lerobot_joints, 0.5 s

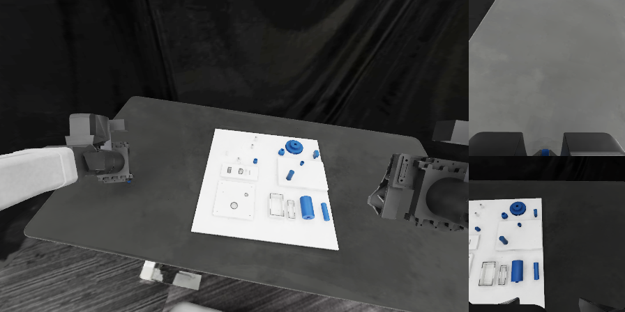R joints 1 73 71 -43 0 0, 332 -246 217, 70 0 -71, 1 -100 1, 74. L joints 16 101 59 -12 -2 -1, 383 363 36, 55 19 -81, 31 -95 -1, 7. Camera 128 34 548, 61 6 -79, 17 -98 5
{"right_j1.pos": 0.7, "right_j2.pos": 73.3, "right_j3.pos": 70.6, "right_j4.pos": -42.6, "right_j5.pos": 0.2, "right_j6.pos": -0.4, "right_grip.pos": 100, "left_j1.pos": 15.9, "left_j2.pos": 101.2, "left_j3.pos": 58.9, "left_j4.pos": -12.1, "left_j5.pos": -1.8, "left_j6.pos": -1.2, "left_grip.pos": 9}

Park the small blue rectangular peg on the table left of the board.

{"right_j1.pos": 0.7, "right_j2.pos": 73.3, "right_j3.pos": 70.6, "right_j4.pos": -42.6, "right_j5.pos": 0.2, "right_j6.pos": -0.4, "right_grip.pos": 100, "left_j1.pos": 16.4, "left_j2.pos": 104.0, "left_j3.pos": 57.7, "left_j4.pos": -7.9, "left_j5.pos": -0.8, "left_j6.pos": -0.3, "left_grip.pos": 0}
